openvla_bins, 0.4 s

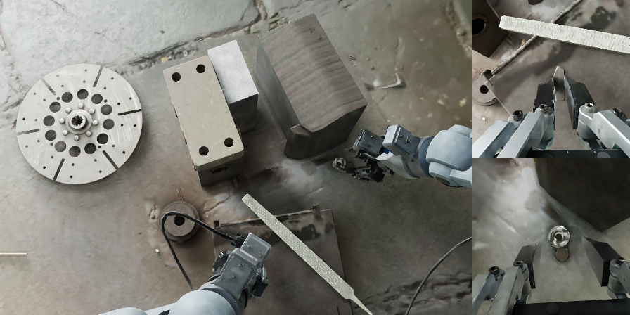R 242 7 1322, -46 3 89, 40 -88 24, 46. L 33 171 1096, 26 -19 95, 85 50 -13, 11. Camera 1331, 0 -26 -97

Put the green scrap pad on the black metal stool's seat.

128 128 128 128 128 128 117 142 139 144 128 129 132 0
